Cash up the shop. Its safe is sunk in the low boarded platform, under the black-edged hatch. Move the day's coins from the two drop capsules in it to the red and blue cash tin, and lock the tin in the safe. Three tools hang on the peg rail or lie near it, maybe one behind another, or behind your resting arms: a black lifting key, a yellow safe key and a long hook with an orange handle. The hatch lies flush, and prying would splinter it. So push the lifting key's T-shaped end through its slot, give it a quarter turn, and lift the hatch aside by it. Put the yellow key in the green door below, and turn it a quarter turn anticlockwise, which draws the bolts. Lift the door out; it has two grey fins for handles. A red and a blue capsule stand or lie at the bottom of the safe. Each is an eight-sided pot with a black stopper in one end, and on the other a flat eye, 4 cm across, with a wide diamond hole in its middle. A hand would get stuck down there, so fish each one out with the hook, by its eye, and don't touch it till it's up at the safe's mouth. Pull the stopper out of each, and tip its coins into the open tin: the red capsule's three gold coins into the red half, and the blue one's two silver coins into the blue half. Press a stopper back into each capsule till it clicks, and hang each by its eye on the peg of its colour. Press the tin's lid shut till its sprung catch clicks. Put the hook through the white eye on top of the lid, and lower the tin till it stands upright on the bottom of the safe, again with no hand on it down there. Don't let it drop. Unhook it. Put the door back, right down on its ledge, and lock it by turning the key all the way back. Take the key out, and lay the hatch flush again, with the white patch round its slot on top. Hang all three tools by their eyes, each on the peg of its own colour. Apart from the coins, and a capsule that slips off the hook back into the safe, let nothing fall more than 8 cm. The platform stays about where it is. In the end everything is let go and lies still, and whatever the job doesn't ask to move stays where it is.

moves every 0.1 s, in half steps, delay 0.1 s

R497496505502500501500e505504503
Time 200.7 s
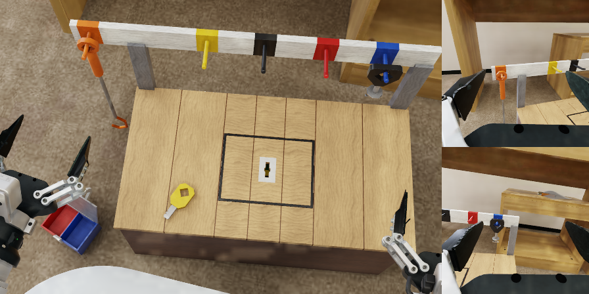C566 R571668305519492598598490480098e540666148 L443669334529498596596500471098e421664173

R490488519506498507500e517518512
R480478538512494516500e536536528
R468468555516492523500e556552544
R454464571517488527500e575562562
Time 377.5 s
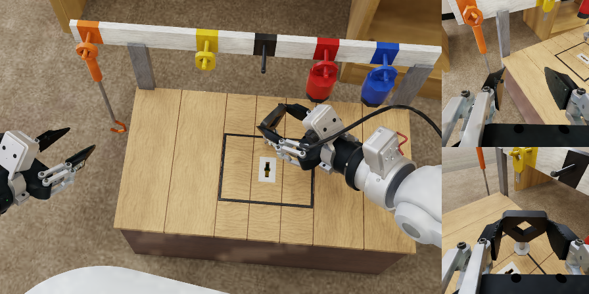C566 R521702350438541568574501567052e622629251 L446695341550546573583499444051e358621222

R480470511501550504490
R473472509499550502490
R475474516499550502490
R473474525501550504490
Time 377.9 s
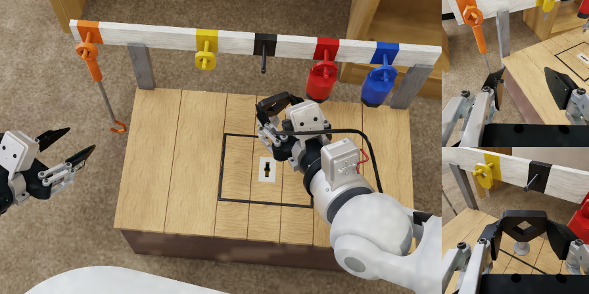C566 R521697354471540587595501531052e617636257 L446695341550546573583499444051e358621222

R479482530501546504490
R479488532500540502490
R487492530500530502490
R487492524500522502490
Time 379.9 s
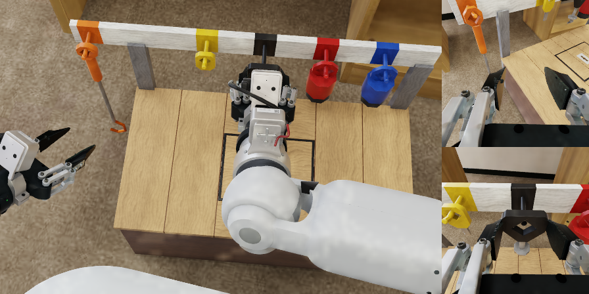C566 R517694366508541591599503490052e596651275 L446695341550546573583499444051e358621222

R502500518e499508496
R501504514
R499504515
R499504513
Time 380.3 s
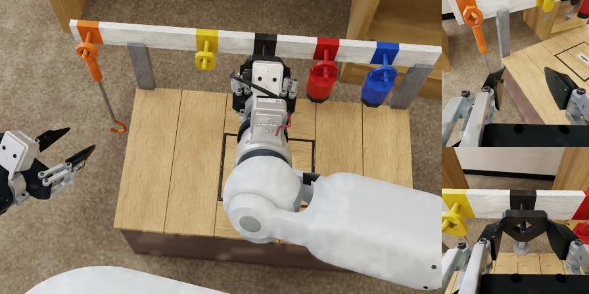C566 R518694369508541591599503490052e595652275 L446695341550546573583499444051e358621222

R500508508
R501512504
R500514502
R498510500
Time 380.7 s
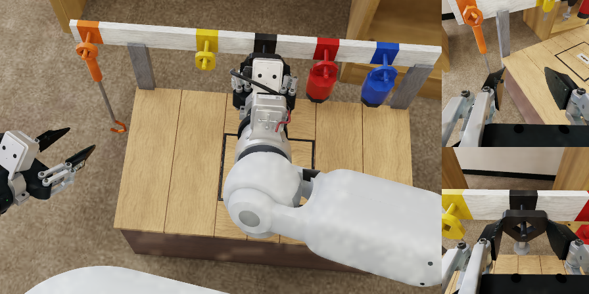C566 R518696371508541591599503490052e595652275 L446695341550546573583499444051e358621222

R498504499
hold
hold
R500502498500498500523
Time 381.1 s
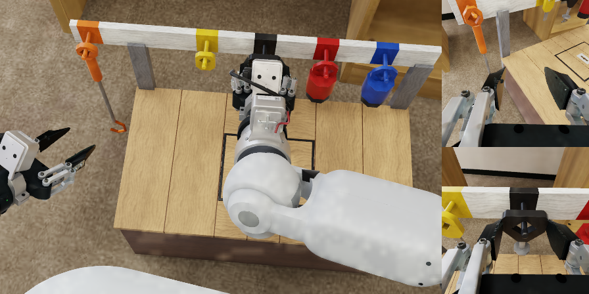C566 R518696371508541591599503490052e595652275 L446695341550546573583499444051e358621222

R500502498500498500523
R502500500500500500520
R500500500500500500507
hold
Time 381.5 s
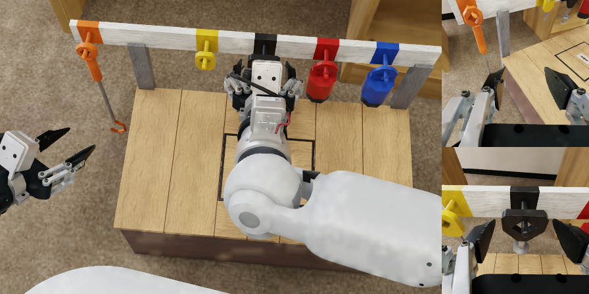C566 R517697371508541591600503490073e595652275 L446695341550546573583499444051e358621222

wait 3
R497486472
R496472443
R504464417500488502500
R517462403500478500500
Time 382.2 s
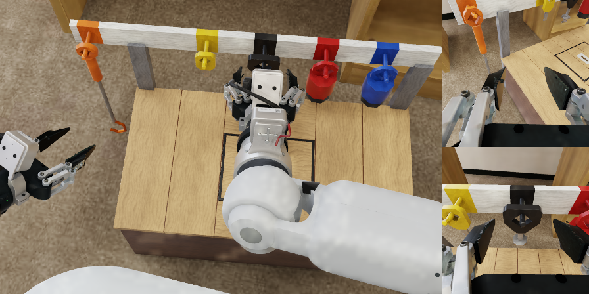C566 R517693364506541591600503492073e599651272 L446695341550546573583499444051e358621222

R541462399500470498500
R548460400502462500500e619432364
R564464400501464498500e613418332
R566468399500464498500
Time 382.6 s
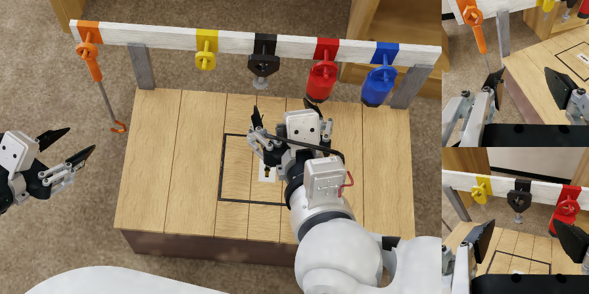C566 R524686344484540590599503516073e617641253 L446695341550546573583499444051e358621222

R545478442500480498500
R531492484
hold
hold
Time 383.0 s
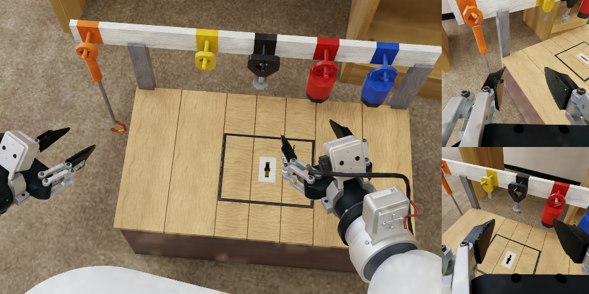C566 R531682334473540588596502528073e628630233 L446695341550546573583499444051e358621222

hold
hold
hold
hold
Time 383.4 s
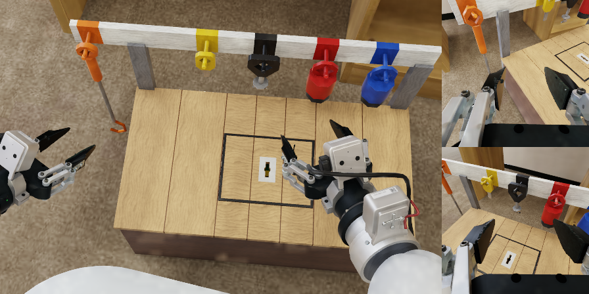C566 R531682334473540588596502528073e628630233 L446695341550546573583499444051e358621222

hold
hold
hold
hold
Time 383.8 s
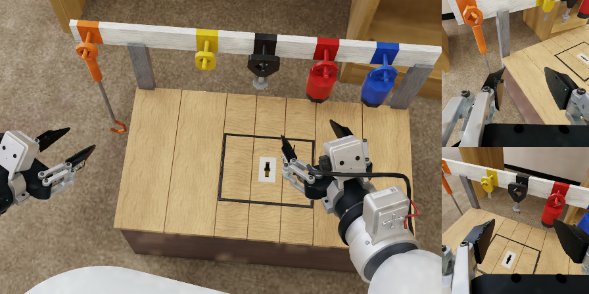C566 R531682334473540588596502528073e628630233 L446695341550546573583499444051e358621222

hold
hold
hold
